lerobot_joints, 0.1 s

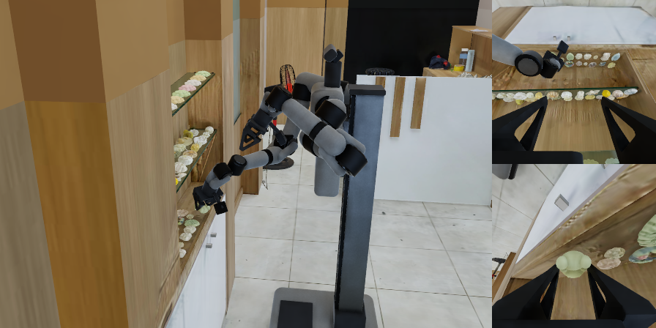R joints -7 -14 -52 -77 -119 5 -95, 460 131 28, 39 -31 -87, 66 75 3, 46. L joints 52 79 114 -140 20 -67 -89, 270 258 334, 56 2 -83, -3 100 0, 89. Camera 7 1791 827, 16 -93 -34, -99 -17 0
{"right_j1.pos": -7.2, "right_j2.pos": -14.2, "right_j3.pos": -51.9, "right_j4.pos": -77.3, "right_j5.pos": -118.6, "right_j6.pos": 4.7, "right_j7.pos": -94.5, "right_grip.pos": 51, "left_j1.pos": 51.9, "left_j2.pos": 78.9, "left_j3.pos": 113.9, "left_j4.pos": -140.2, "left_j5.pos": 20.1, "left_j6.pos": -67.3, "left_j7.pos": -89.2, "left_grip.pos": 99}

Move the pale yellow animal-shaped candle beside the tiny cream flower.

{"right_j1.pos": -9.5, "right_j2.pos": -13.6, "right_j3.pos": -53.9, "right_j4.pos": -75.9, "right_j5.pos": -116.1, "right_j6.pos": 8.2, "right_j7.pos": -94.0, "right_grip.pos": 1, "left_j1.pos": 51.9, "left_j2.pos": 78.9, "left_j3.pos": 113.9, "left_j4.pos": -140.2, "left_j5.pos": 20.1, "left_j6.pos": -67.3, "left_j7.pos": -89.2, "left_grip.pos": 99}
